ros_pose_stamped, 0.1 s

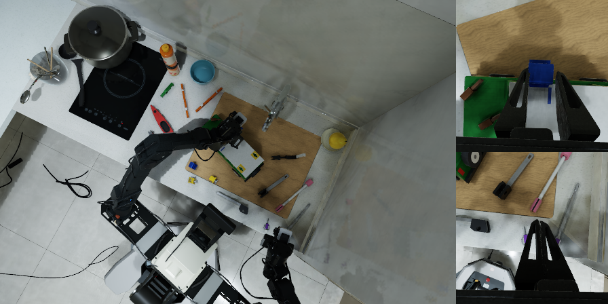R 296 -201 200, 67 24 -70, 34 -94 0, 0. L 494 171 157, 62 -5 -78, -8 -100 0, 24. Camera 237 8 1458, 12 10 -99, 65 -76 1
right_pose: {position: {x: 0.2964, y: -0.2008, z: 0.2005}, orientation: {x: -0.910, y: -0.157, z: -0.379, w: 0.068}}
right_gripper: {position: 0.0000}
left_pose: {position: {x: 0.4939, y: 0.1709, z: 0.1568}, orientation: {x: 0.943, y: -0.038, z: 0.332, w: 0.013}}
left_gripper: {position: 0.0237}

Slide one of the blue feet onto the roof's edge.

right_pose: {position: {x: 0.2965, y: -0.2009, z: 0.2003}, orientation: {x: -0.910, y: -0.157, z: -0.379, w: 0.068}}
left_pose: {position: {x: 0.4946, y: 0.1705, z: 0.1589}, orientation: {x: 0.942, y: -0.039, z: 0.334, w: 0.015}}
left_gripper: {position: 0.0000}
